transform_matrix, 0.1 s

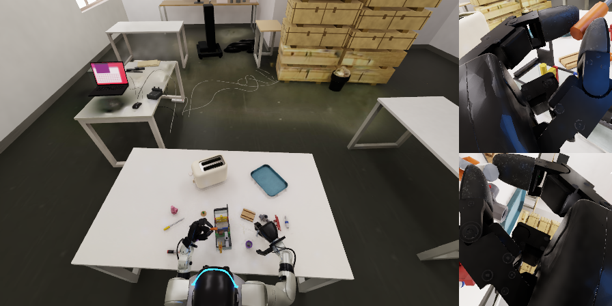R 303 -198 47, 42 28 -86, 62 61 50, 10, tips 6 77 128, 5 95 124, -40 44 61. L 252 44 186, 0 -96 28, -96 -8 -28, 11, tips -1 -78 128, -1 -93 130, -41 -42 56. Camera -64 -54 1088, 67 3 -74, 4 -100 0
right matrix: -0.660 0.620 0.424 0.303 0.746 0.606 0.276 -0.198 -0.085 0.498 -0.863 0.047; gripper: 0.010; thumb: 0.006 0.077 0.128; index: 0.005 0.095 0.124; middle: -0.040 0.044 0.061
left matrix: -0.290 -0.957 -0.002 0.252 0.265 -0.078 -0.961 0.044 0.920 -0.279 0.276 0.186; gripper: 0.011; thumb: -0.001 -0.078 0.128; index: -0.001 -0.093 0.130; middle: -0.041 -0.042 0.056

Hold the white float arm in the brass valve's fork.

right matrix: -0.664 0.622 0.415 0.303 0.743 0.608 0.279 -0.197 -0.079 0.494 -0.866 0.047; gripper: 0.000
left matrix: -0.290 -0.957 -0.004 0.252 0.264 -0.076 -0.961 0.044 0.920 -0.280 0.275 0.186; gripper: 0.000
